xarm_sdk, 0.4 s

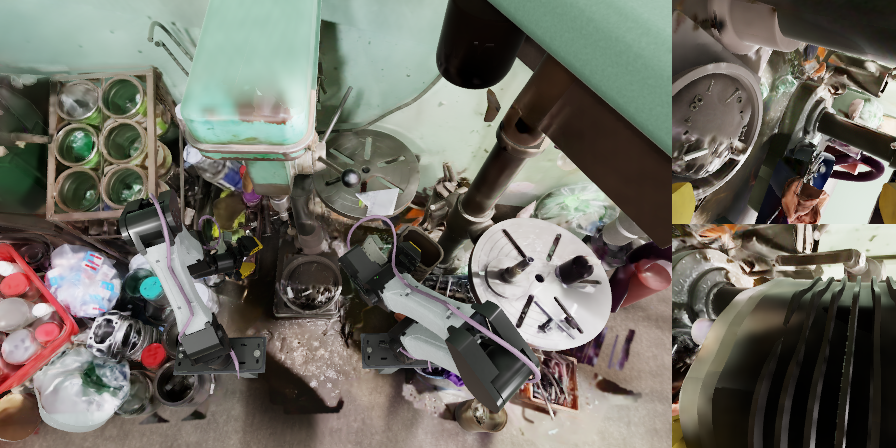R 208 -231 438, 61 -55 -57, 35 -45 82, 66. L 300 183 264, 41 -74 -54, 40 -38 83, 82. Camera -124 -40 1289, 46 -2 -89, -3 -100 1
right.set_servo_cartesian([207.9, -230.6, 438.5, 124.6, -4.9, 44.7])
right.set_gripper_position(590)
left.set_servo_cartesian([300.4, 183.2, 264.1, 122.8, 8.2, 33.9])
left.set_gripper_position(736)

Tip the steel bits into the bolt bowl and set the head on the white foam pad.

right.set_servo_cartesian([183.8, -266.5, 537.8, 124.3, 6.7, 51.7])
right.set_gripper_position(218)
left.set_gripper_position(743)
